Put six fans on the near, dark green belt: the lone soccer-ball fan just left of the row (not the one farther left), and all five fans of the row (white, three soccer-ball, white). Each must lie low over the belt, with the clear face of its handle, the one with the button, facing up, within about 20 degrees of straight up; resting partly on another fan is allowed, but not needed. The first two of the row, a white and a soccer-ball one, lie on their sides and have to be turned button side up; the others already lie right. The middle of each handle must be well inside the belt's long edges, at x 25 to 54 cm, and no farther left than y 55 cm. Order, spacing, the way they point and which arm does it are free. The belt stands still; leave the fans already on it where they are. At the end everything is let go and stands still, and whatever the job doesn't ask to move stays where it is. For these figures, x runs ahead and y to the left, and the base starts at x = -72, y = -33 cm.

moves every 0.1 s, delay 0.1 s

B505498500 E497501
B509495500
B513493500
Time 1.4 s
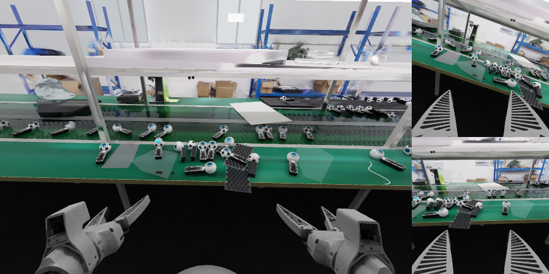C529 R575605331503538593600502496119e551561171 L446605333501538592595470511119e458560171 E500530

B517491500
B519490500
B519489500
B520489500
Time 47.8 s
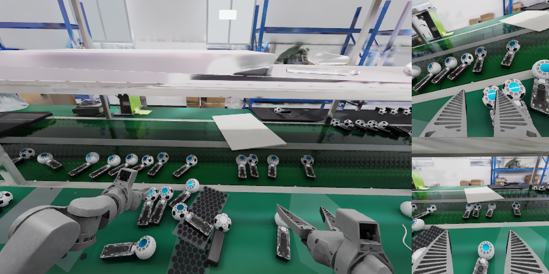C529 R574608334502538593600502497119e551564173 L436633371494559581598518494064e408591229 E500530

L508506481498494491500
L504502489499496495500
L502502491499497496500
L502501491499496496500e501499493
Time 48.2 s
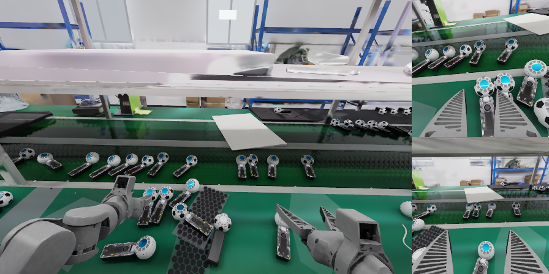C529 R574608334502538593600502497119e551564173 L439635365496561579600509499064e415594223 E500530

L502502491499496496500e500498493
L499499495500497497500
L500499496500498497500
L500499496500498498500
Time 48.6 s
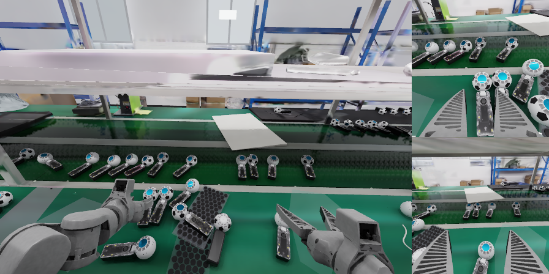C529 R574608334502538593600502497119e551564173 L441636362496563577600503502064e416594221 E500530

L500499496500498498500
L500499495e494495495
L499500495500498498500e492494495
L497499498
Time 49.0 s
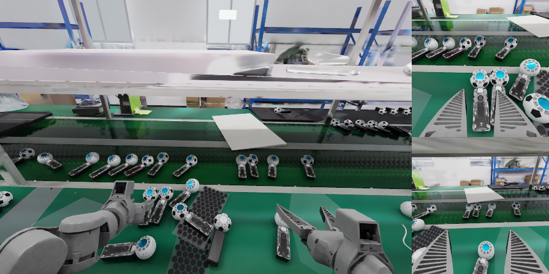C529 R574608334502538593600502497119e551564173 L442637360497564577600500504064e416594220 E500530

L497499500
L497499501
L498499501
L498498501
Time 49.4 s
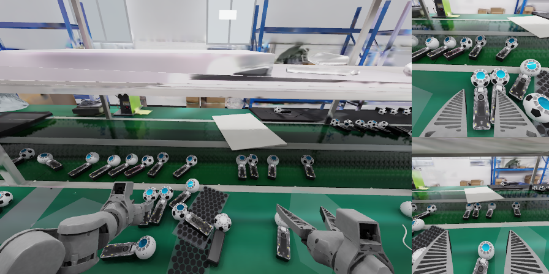C529 R574608334502538593600502497119e551564173 L442637360497564577600500505064e415593219 E500530

L498499500
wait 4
L499506510500499500488
L499512519500499500488
L499508515500499500494
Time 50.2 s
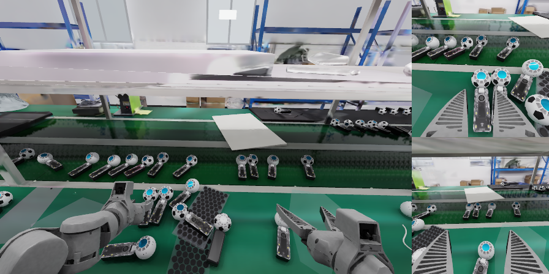C529 R574608334502538593600502497119e551564173 L441640363496564577600500506051e415594221 E500530

L499506513
L500509514e491498513
L499508514e490497513
L499506511
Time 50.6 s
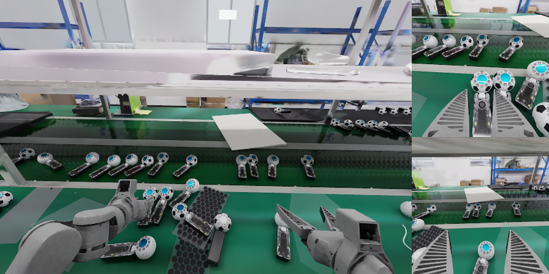C529 R574608334502538593600502497119e551564173 L440642368495564577600500507051e414595226 E500530

L502507507
L502507505
L501506503
L501505503
